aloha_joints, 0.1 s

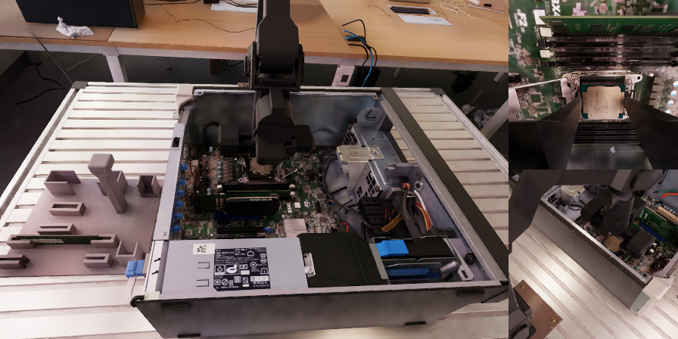R joints -5 104 70 -55 0 -3, 324 -31 24, 3 -1 -100, -4 -100 1, 49. Camera 739 -124 470, -66 12 -74, 11 99 6
[-0.091, 1.809, 1.221, -0.952, 0.006, -0.047, 0.57]

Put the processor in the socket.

[-0.088, 1.817, 1.195, -0.919, 0.006, -0.043, 0.50]
